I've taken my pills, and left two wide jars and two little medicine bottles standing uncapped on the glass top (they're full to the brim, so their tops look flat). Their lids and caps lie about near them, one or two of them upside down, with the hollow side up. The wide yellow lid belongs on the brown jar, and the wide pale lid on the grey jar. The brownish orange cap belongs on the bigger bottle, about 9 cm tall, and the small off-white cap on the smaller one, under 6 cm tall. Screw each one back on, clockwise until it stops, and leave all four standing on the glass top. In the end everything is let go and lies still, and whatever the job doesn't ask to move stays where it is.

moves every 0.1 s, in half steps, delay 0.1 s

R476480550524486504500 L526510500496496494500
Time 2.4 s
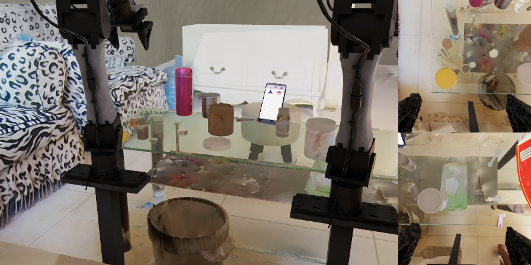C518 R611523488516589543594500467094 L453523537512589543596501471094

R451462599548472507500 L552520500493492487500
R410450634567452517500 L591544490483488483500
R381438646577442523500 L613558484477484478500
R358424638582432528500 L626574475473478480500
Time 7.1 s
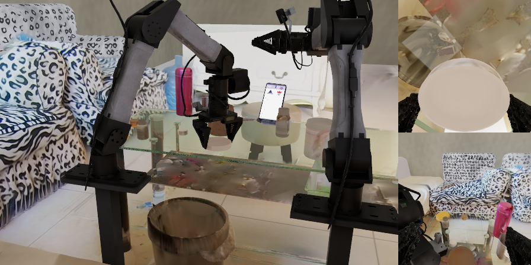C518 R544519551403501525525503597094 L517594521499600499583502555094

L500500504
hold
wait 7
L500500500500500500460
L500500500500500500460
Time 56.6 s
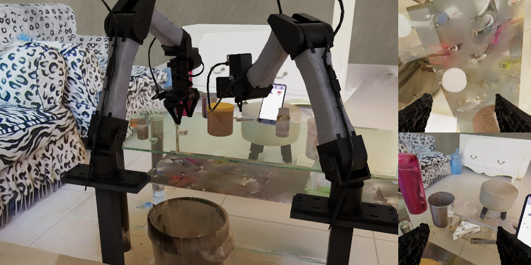C518 R530557569495515599600497506076 L490584554505600507552491585070

R490488499508498505500
R494496500
R496500500
R498506500
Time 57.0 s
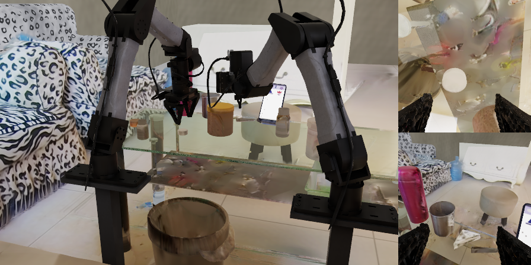C518 R530553569495510599600499505076 L490584554505600507552491585070

R498512500
R498514500
R498514500
R498514500
R498514500
R498514500
R498514500
R498514500
R498514500
R498512500
R498512500 L496514496496500502500
R498512500 L494528494494500506500
R498512500 L495538492490500505500
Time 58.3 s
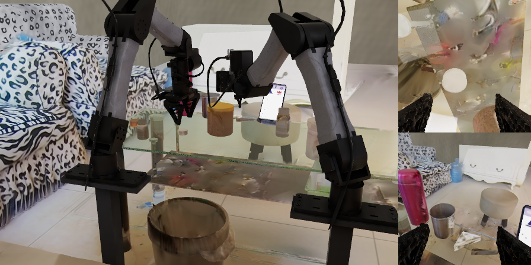C518 R530552569495509599600499505076 L490585554505600507552492585070

R500512500 L493540489489500507500
R498510500 L493534491492500505500
R498508500 L495526492492500505500
R500506500 L494520494496500504483
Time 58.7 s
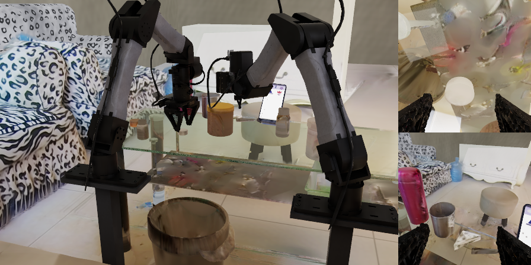C518 R530553569495510599600499505076 L489590553502600501552498585070

L496514496496500504483
L496506498498500502491
L496504498
hold
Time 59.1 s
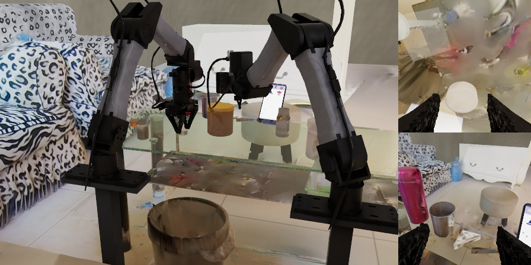C518 R530553569495510599600499505076 L489593552501600499552500585054

hold
hold
L498500498500500500460
L498500498500500500460
L498500498500500500465
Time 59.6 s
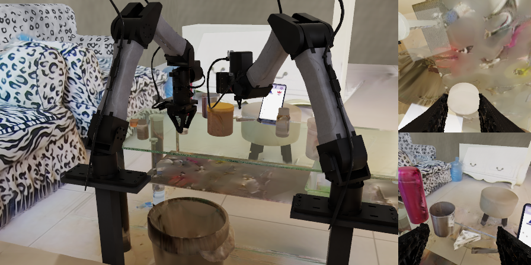C518 R530553569495510599600499505076 L489593552501600499552501585034

L498500498500500500468
L498500498500500500468
L498500498500500500468
L498470500508498497490
L500438504517496491490
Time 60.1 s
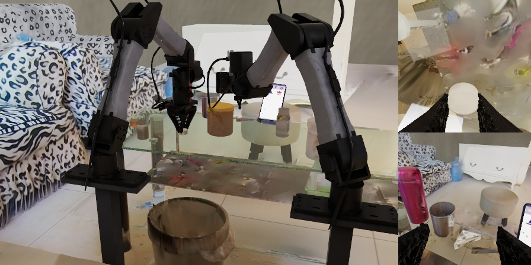C518 R530553569495510599600499505076 L489593552501600499552501585033

R468496474502496500500 L480398505525472486490
R436490447506492502500 L461364509531448480490
R397492419508486503500 L425356511532422478490
R380478403514484507500 L399370505526404476490
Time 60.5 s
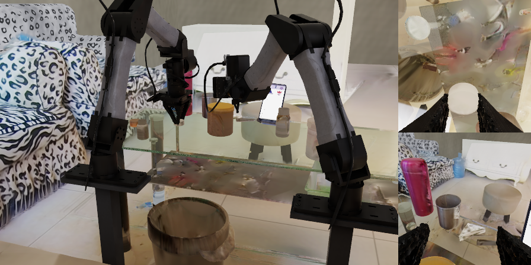C518 R524558565491514599600497509076 L485582552505599509539490592033

R384468404515486509500 L383418480509404483490
R392464408517488511500 L383456460497412490490
R395468424515490511500 L415486454488436495490
R392478434513492511500 L445500458488456497490
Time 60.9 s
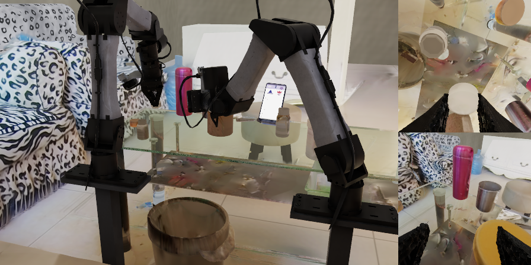C518 R502564548478515596597496523076 L466570552506598519492482598033

R385500448509494509500 L462502463490470499490
R378520461506494506500 L466502466490476501490
R372524469506494506500 L474500474492484501490
R372524469506494506500 L485500483494490502490
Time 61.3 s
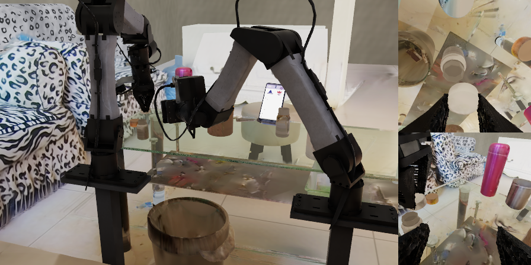C518 R482569538469515594595495532076 L459573548503599512476489596033

R382530472504496504500 L493506487492496501490
R390542472502496502500 L495512488490498503490
R428544497 L495512488492498503490
R461542519500506500500 L497508490492498503490
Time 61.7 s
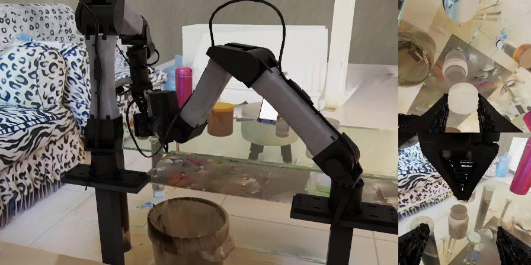C518 R461578532463513592592496538076 L458574547503599510474491596033

R494540530498510496500 L497502490494498502490
R510538529498512496500 L497502490494498502490
R514522523498510496500 L497500490
R513506521500508500500 L497500490
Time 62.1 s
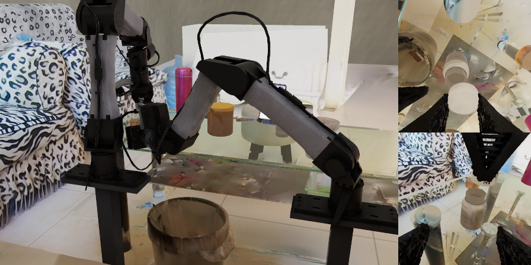C518 R457587532463516591592494538076 L458575547503600509473492596033

R507490519502508502500 L497500492
R505482514504506504500 L496498496
R503482514504506502500
R503484514504506502500 L498496502
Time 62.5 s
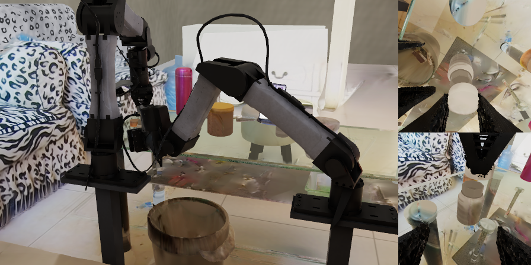C518 R458589533464518592592494538076 L457576545502600506473495596033

R503486512504506502500 L500496504
R505492508 L500496506
R506502504 L500496506
R502504502 L500496506
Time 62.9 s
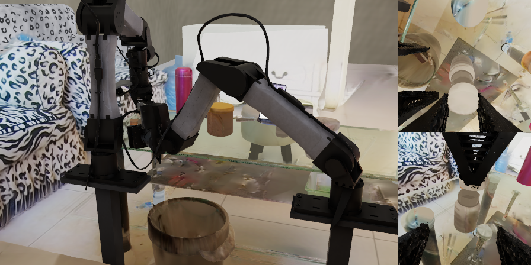C518 R459586535466515593593495535076 L457576545502600506473495596033

L500496504
hold
R498496500
R498494500
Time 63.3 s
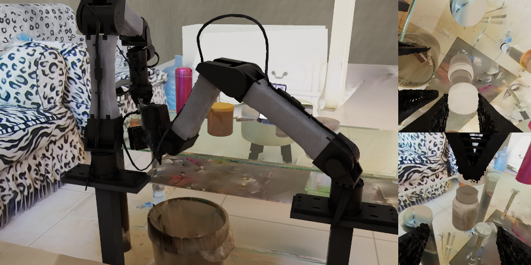C518 R459587535467516593594494535076 L457575545502600506473495596033

R498496500
R498496500
R498496500
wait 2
R497500516502502502500 L496504498
R494502534504504506500 L492508493
R491506547505506508500 L492508493
R493512550505506508500 L494508494
R495514540504504506500 L499508492
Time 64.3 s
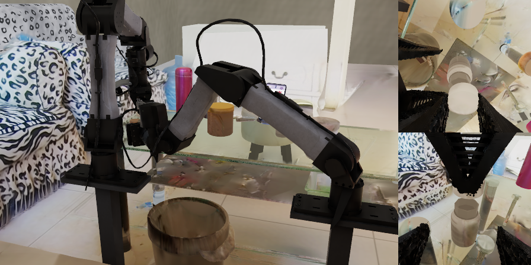C518 R457586540468512594595498532076 L456575546502600506472495596033

R494510528504504504500 L501508492
R495506514502502502473 L500506496
R496504506500500500473
R500508500498500500486 L502496504
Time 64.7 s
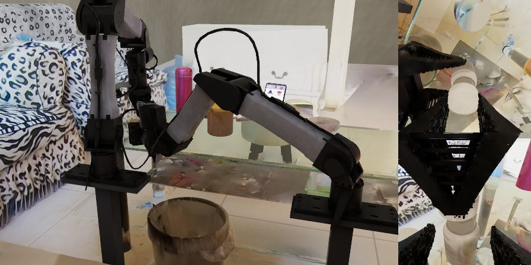C518 R456587545470508595595500531056 L456577544502600504472496596033

R500510500 L502494504
R500508500 L500494502
R500508500 L500496500
R502510500
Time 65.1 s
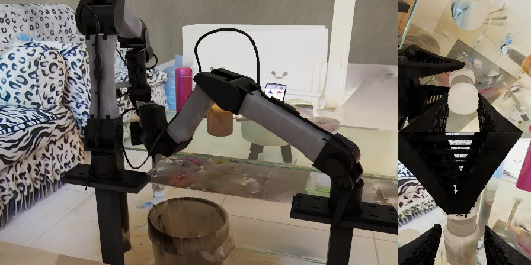C518 R456586545470508595595500531049 L456577545502600506472494596033

R502510500
R500508500
R500506500
R500504500
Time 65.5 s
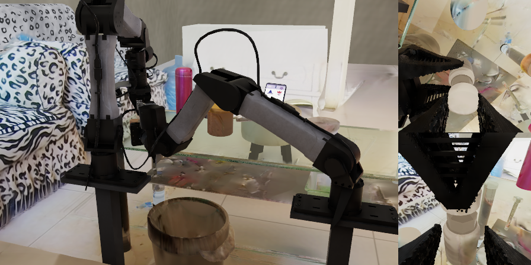C518 R456587545470509595595499530049 L456576545502600507473494596033

hold
hold
hold
R500498500500500500460
R500498500502500500460
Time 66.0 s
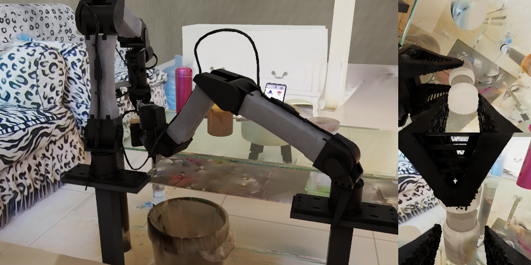C518 R456588545470510595595499530039 L456576545502600507473494596033

R500498500502500500471
R500498500502500500473
R500498500502500500473
R500498500502500500473
